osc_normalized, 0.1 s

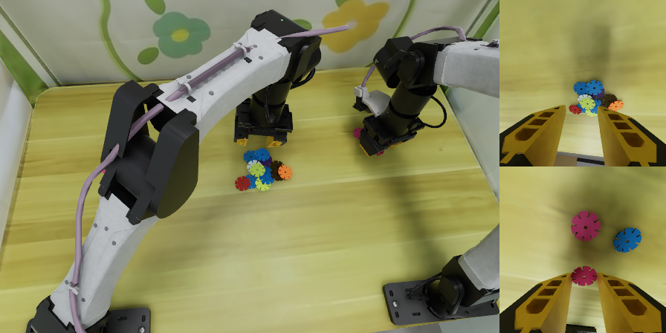R 310 -269 33, -7 -3 -100, 32 -95 1, 32. L 323 -2 67, -5 10 -99, -11 -99 -10, 42. Camera -5 69 621, 44 -8 -90, -9 -99 5

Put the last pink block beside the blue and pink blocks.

[-0.002, -0.044, -0.002, 0.005, -0.008, -0.029, 0.45, -0.002, 0.001, -0.017, 0.000, 0.000, 0.000, 0.09]
